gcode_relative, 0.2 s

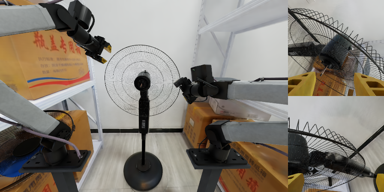R 263 -241 964, 95 8 -29, -18 -62 -76, 82. L 292 177 1148, 83 -35 -43, 26 -44 86, 44. Camera -308 -4 1127, 95 -3 -32, -3 -100 2

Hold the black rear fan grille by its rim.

T1 G91 G1 X6.8 Y21.2 Z0.2 A2.2 B-1.1 C2.2 S81.5
T2 G91 G1 X0.0 Y-6.5 Z4.7 A-3.5 B-0.6 C1.2 S43.8
